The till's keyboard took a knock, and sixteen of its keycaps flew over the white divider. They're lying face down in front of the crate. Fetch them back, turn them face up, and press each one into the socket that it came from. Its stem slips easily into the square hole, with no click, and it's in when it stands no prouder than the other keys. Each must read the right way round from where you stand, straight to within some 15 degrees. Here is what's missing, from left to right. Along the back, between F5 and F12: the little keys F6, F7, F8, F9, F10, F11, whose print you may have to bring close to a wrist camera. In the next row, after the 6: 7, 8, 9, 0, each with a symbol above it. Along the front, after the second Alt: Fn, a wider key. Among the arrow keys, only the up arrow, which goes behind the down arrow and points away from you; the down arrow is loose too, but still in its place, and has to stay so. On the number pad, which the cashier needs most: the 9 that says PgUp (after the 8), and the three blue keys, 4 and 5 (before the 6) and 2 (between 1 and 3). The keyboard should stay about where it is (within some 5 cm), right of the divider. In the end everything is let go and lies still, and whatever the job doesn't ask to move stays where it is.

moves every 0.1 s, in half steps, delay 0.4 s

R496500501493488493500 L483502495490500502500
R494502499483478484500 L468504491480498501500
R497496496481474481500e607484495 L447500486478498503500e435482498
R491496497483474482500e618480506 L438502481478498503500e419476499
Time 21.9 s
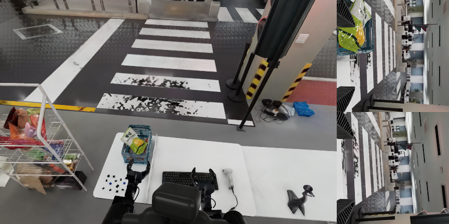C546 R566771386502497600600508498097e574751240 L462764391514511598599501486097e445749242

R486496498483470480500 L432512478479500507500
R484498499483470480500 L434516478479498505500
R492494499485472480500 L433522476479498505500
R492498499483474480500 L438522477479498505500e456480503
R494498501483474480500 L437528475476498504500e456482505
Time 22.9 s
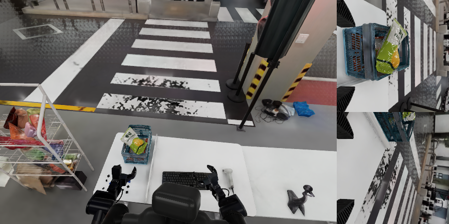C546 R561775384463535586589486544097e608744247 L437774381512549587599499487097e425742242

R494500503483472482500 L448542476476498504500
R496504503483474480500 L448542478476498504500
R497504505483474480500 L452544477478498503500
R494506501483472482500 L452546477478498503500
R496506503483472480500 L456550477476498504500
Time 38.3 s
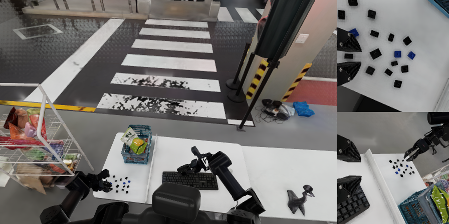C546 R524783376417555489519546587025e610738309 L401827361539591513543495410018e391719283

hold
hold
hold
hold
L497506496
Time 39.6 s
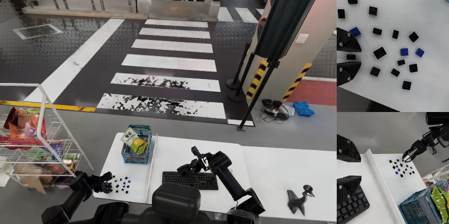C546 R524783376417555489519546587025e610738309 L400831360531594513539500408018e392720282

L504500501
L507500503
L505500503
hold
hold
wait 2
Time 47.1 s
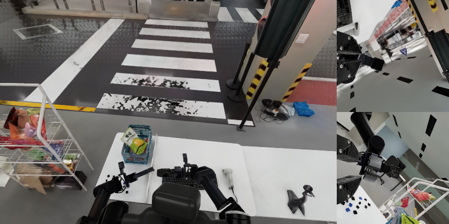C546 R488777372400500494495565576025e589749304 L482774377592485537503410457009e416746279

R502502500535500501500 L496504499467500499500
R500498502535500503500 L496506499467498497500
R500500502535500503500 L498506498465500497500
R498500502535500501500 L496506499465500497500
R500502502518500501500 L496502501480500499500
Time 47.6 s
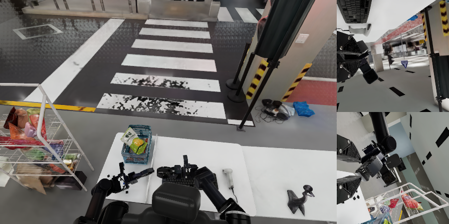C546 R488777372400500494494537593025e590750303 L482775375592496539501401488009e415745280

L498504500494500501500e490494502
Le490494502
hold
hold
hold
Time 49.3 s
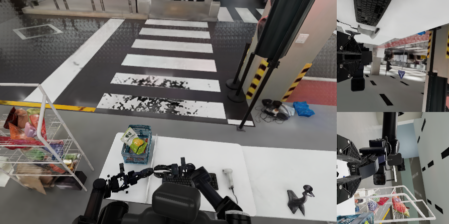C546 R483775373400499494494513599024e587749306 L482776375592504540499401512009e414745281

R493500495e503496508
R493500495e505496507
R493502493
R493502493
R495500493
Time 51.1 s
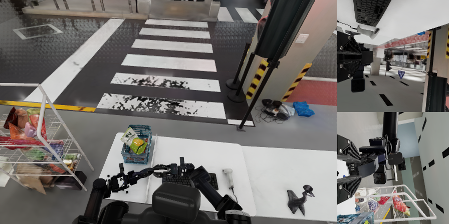C546 R482775374400500494494513599025e587749307 L481776375592504540499401512009e414745281

R502502502500500500484
R502502500500500498488
R500502498500500498495
R500500498500500500495
R500502498500500500495
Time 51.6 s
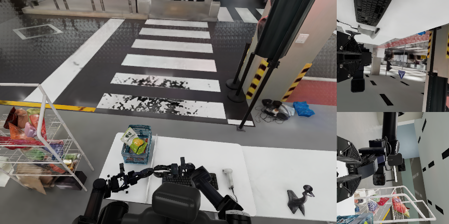C546 R483775373400500494494512599018e588749307 L482776375592504540499401512009e414745281

hold
hold
hold
hold
L498500500500500500510
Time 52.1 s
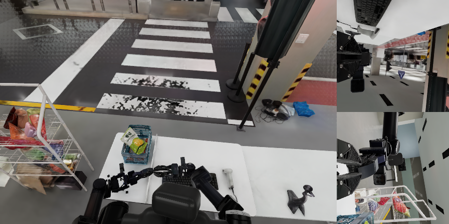C546 R483775373400500494494512599014e589748307 L482776375592504540499401513009e414745281

R502500500 L498500500500500500510
R516502501490510489490 L484500499500500512514
R533502505483520480490 L469502499502502526509
R558504507482520478490 L447510498502502528506e450460494
R569506512485518482490 L434516494502502526500e449456496
R565508514490514485490 L442522489499502522500
R563514516489514483490 L446524488499502520500
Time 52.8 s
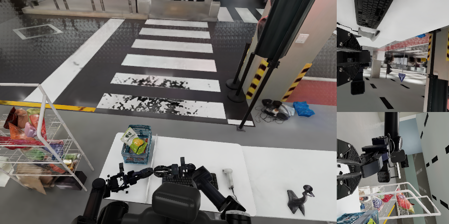C546 R484776373400505499500518598014e592748305 L480776374592510539505401513020e412744281

R566520522487518482490 L440532489500502524500
R562518521487516484490 L444528491501502522500
R560522519488516486490 L446530488501502520500
R565526524487518484490 L443536487501502522500e473466494
R562526523487516484490 L448532490501502520500e473468494
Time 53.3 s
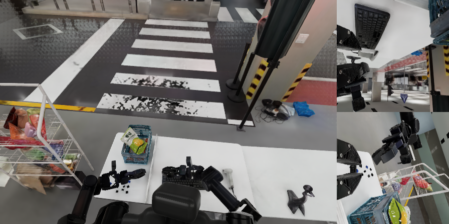C546 R499780376403523511518529594014e607744299 L466781373589528537526404511024e403735279

R560524523489516483490 L451536487499502522500
R563528525487518482490 L449542484499502522500
R558526523487516484490 L449536488501502520500
R557526526489516483490 L450536490501502522500
R561528529487518482490 L446540488502502524500
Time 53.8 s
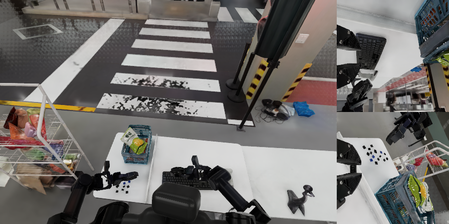C546 R514787380410539520535537586014e615740297 L453788370583543536543410509024e397728278

R557526526489516483490 L452536489501500520500
R557528528490516485490 L454538489499500520500
R561534527487518484490 L449544488500502524500
R557530528487518484490 L452540489501502522500
R553528526487516484490 L455540487501502520500
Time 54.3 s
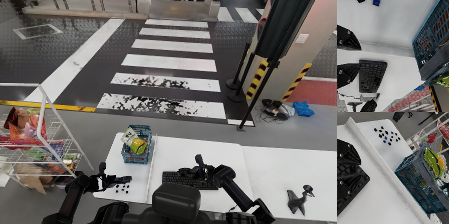C546 R528796384421555526553540575014e618737297 L441798367574558535559420507024e394724277

R555534528487518484490 L451546487501502522500
R553532528490518485490 L458542488501502520500
R550534524487516484490 L461544486499502520500
R550538524487518484490 L457548486499502522500
R547534527490516485490 L459546486501502520500
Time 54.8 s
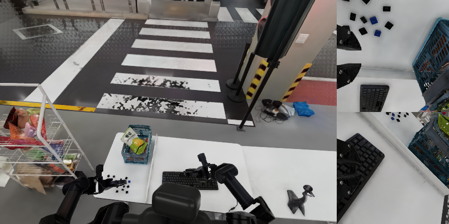C546 R541806388434570528568539562014e618737300 L429808364562571534574433506024e393722275

R540532520485518482490 L466542487501502522500
R533526519485520480490 L472538488500502524500
R517512516490516487490 L485524492501502518500
R518510513488518486490 L489520496501504522500
R516512512485520482490 L487520496500504526500
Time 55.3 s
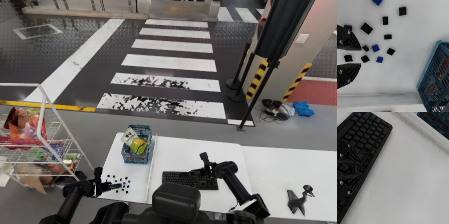C546 R553817392450582527582534547014e613737305 L419819361549581534585447503024e393722274

R506502513490514487490 L496512499500502516500
R506502511488516486490 L495512497501502518500
R514506510483522480490 L491514495502502528500
R497500509489516492490 L502508498500502516500
R501500508488516490490e472486531 L502508498500504516500
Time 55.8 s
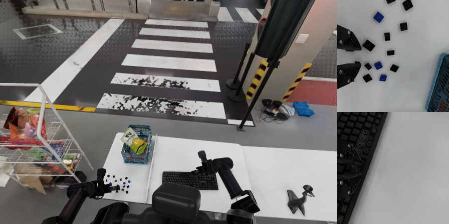C546 R558822393468592522592524530014e603739312 L414825360532589533594465501024e394723272

R513506504482522478490e462480542 L492510499502504526500
R507506507480524477490 L500510498503504530500
R501504506480524479490 L502510498501504530500
R499500504488516490490 L504506499500504516500
R495496505496506499490 L506502501
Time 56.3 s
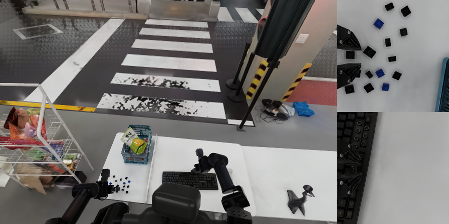C546 R560824394486598514598512514014e593739319 L412828360515593534599484499024e395725270

R505498503 Le506508497
R503498504 Le506508497
hold
L496500501
hold
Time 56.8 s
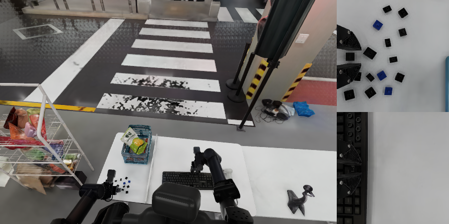C546 R561825394500600504600500501014e582734327 L412829360501594534600500497024e397727270

hold
hold
hold
hold
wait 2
R502504500 L500506500
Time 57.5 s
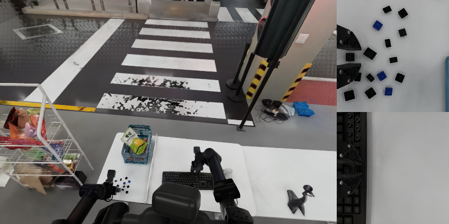C546 R561825394500600504600500501014e582734328 L412829360501594534600500497024e397728269

R504510501 L500512500
R504510499 L502512500
R502508500 L504508499
R500508500e518494501 L504508501
R502504498e518496499 L502506502
R514504496
hold
R498502498
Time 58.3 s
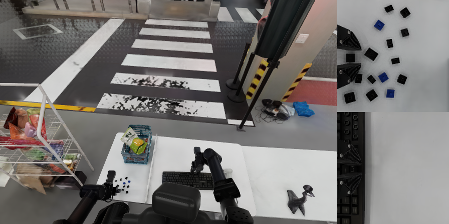C546 R561827395498600504600502500014e583733328 L412831359501594534600500497024e398729269

R497502496
hold
hold
hold
hold
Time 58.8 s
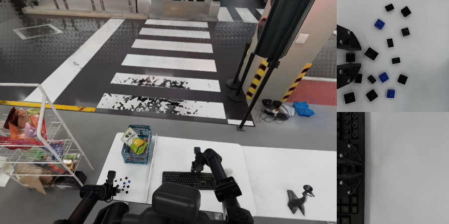C546 R562827395500600504600500501014e585732329 L412832359501594534600500497024e398729270

L500498500500500500485
L500498500500500500485
L500500500500500500489
L500500500500500500494
L500500500500500500494
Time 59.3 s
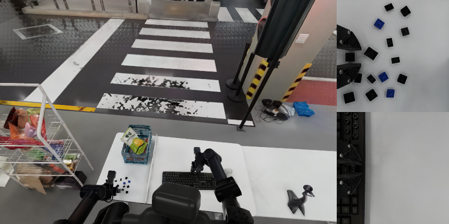C546 R562827394500600504600500501014e584733328 L412832359501594534600500497022e398729270

L500500500500500500494
R500500500500502500514
R500500500500502500507
hold
hold
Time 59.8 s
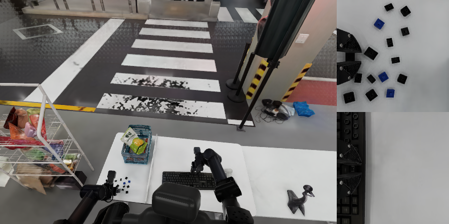C546 R561827394500600504600500501014e584733328 L412832359501594534600500497015e398729270

hold
hold
R500496502
R500492500
R500492500500500500486
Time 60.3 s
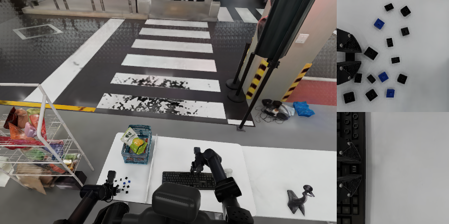C546 R561827394500600504600500500020e584733328 L412832359501594534600500497015e398729270

R500498498500500502486
R500504498500500500490e518494501
R504510497e519490503
R516512500501498494500
R508510499
R504504499
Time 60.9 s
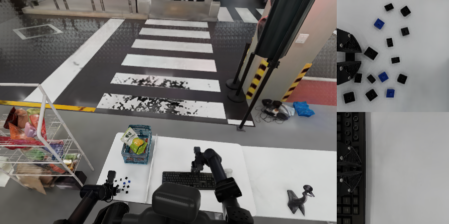C546 R560826394498600504600502500006e585733328 L412832359501594534600500497015e398729270

R504504497
R504504497
R504504497
R506504497
R506504497
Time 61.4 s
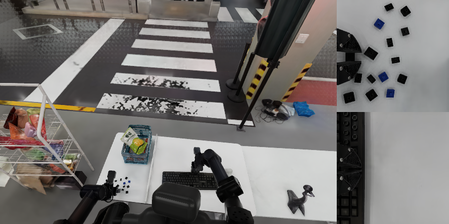C546 R561828395499600505600501500003e588732328 L412832359501594534600500497015e398729269

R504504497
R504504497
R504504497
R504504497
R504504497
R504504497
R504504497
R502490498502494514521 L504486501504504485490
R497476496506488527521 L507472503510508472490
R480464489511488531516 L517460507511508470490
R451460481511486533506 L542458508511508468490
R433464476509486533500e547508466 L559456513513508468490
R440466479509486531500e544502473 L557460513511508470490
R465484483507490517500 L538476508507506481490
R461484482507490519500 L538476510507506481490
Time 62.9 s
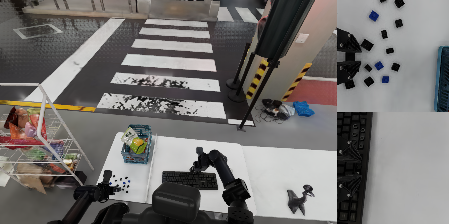C546 R557822393480597509598520508022e596733324 L417826361522589540598480490015e395724267

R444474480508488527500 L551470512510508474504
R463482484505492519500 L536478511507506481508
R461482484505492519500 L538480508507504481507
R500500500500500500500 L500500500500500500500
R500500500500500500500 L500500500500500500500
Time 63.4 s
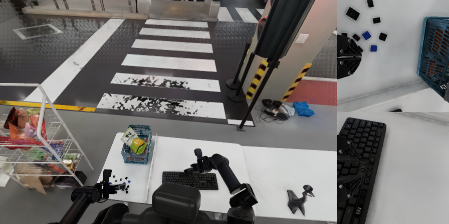C546 R542815389455588513588542520023e603735318 L430817364545577545589459481001e394722265

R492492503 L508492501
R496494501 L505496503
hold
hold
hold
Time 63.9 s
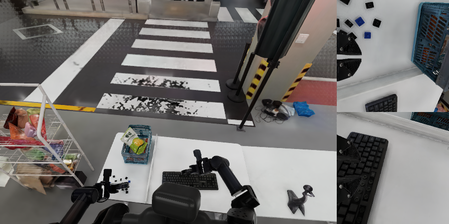C546 R537813387446583513583550524023e605736316 L435814365552572546585453477006e394723265

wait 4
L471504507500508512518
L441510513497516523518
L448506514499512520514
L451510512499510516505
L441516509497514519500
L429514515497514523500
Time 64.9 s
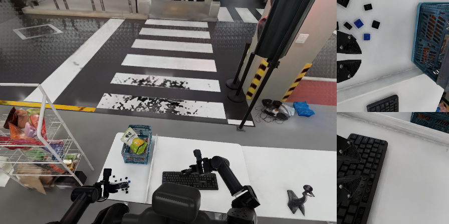C546 R537812387446583513583550524023e605736315 L432815366551574544586456474015e394722267

L433516514499514522500
L433520512497514521500
L435520514497512521500
L444522515499512518500
L457524509498510514500
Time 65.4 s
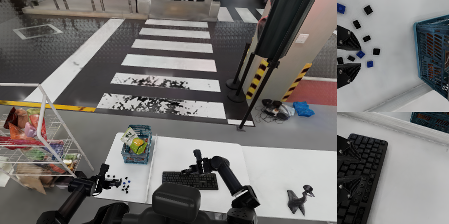C546 R537812387446583513583550524023e605736315 L417818369542583538589472463023e390717276

L467522507500506512500
L477516506499506508500
L481514505499506506500
L481510507499504506500
L488508504
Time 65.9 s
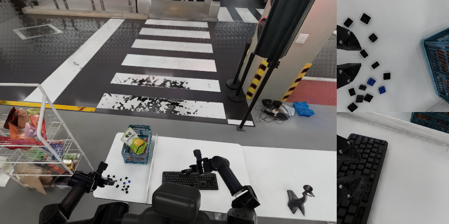C546 R537812387446583513583550524023e605736315 L403823372531589533588486454023e390717282

L492510501499506508500
L494514499500510514500
L498514500499510516500
L500514500498510514500
L502506502499506508500
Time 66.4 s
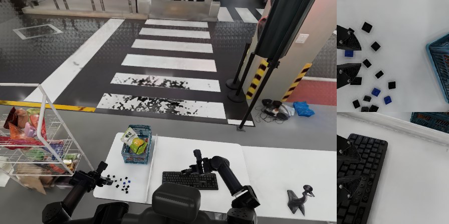C546 R537812387446583513583550524023e605736315 L398826373527591531586491450023e391719285

hold
hold
hold
hold
L500506500
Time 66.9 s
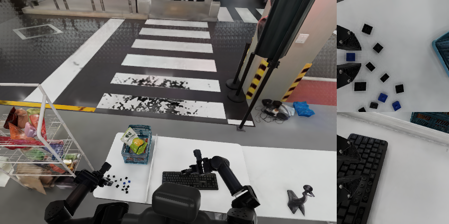C546 R537812387446583513583550524023e605736315 L397829373519594528583500444023e392720287

L500512500
L500512500
L500510500
L500508502
L502506500
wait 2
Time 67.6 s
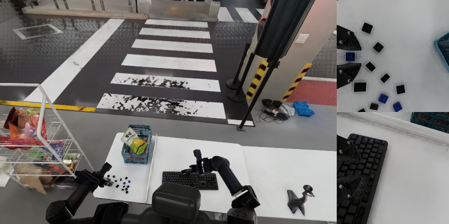C546 R537812387446583513583550524023e605736315 L397831373519594528583500444023e393721287

hold
L500500500500500500486
L500500500500500500486
L500500500500500500489
L500500500500500500494
L500500500500500500494
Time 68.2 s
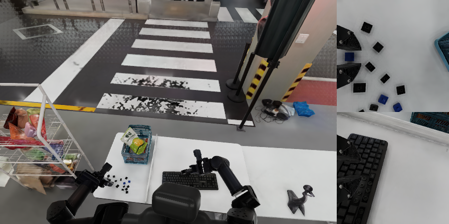C546 R537812387446583513583550524023e605736315 L397832373519594528583500444022e393721287

L500500500500500500495
hold
hold
hold
hold
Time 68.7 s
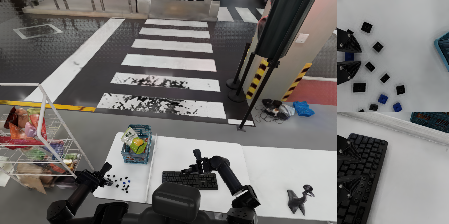C546 R537812387446583513583550524023e606736315 L397832373519594528583500444015e393721287

R500490500504496510500 L506484499501500484490
R498478500505492519500 L512470500503500467490
R489476496507492519500 L519460503503498467490
R472474492507492517500 L541460504502498471490
R468480487504492515500 L549466502502500475490
R468486487504494515500 L551468504502500475490
R463486486504494515500 L557466503502500473490
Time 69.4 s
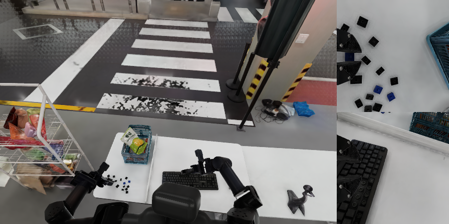C546 R536809387438578513577557528023e608735314 L401828373534590529582487444015e392721286

R465488483504494514500 L556468505503500477490
R463488486504492515500 L557470503502500475490
R461488486505492517500 L563468504504500471490
R465492485504494514500 L555472503502500475490
R461490484504494515500 L555472502502500475490
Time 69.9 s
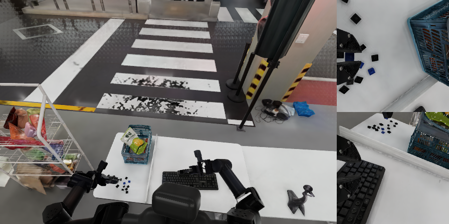C546 R527804385427567513566566535023e610736312 L414819374554579530577469444015e392720285

R457486484505492517500 L561466505504500471490
R461490484504492515500 L557472503502500475490
R463490486504494515500 L553472504502500475490
R461488484504494515500 L561466505502500471490
R463490484504494514500 L556470505502500475490
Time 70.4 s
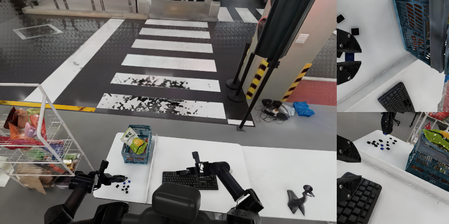C546 R518800382417555511554573542023e609737310 L429812374571563532568453443015e394723284

R461488486504492515500 L554468506502500475490
R459484484505492517500 L559462505504500471490
R463488486504494515500 L554466506502500475490
R465486485504494515500 L552466506502500475490
R463482486505492517500 L559460505504500473490e525530494
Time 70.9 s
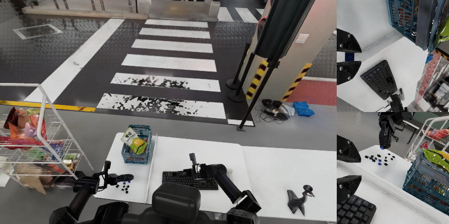C546 R509797378410542508541578548023e607739309 L444804375583545532555439443015e397728283

R466482487504494515500 L555466503502500475490e527530494
R468482487504494514500 L551464502502500473490
R466478487504492515500 L554456506502498471490
R468478489504492515500 L549462504502498475490
R470474491504494515500 L549458502502500475490
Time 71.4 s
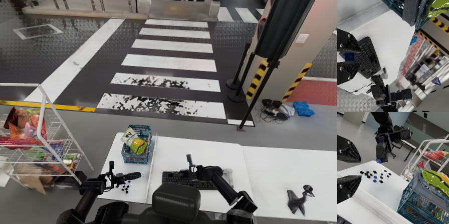C546 R500792375404528504525580554023e603742309 L459796375592523533539429441015e402734282

R472472492504494515500 L547456503502500473490
R474474492504494515500 L545458503502500475490
R485486494503496508500 L527476502502502486490
R485472494504494512500 L533456501501502480490
R479452493507492519500 L543430503501500467490
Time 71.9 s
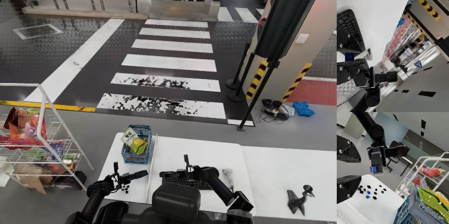C546 R492785372401514499511581558023e599743309 L471786376594501534522423440015e408740281

R483468497504494514500 L533448501503500477490
R494492499 L508484499501500494490
hold
hold
hold
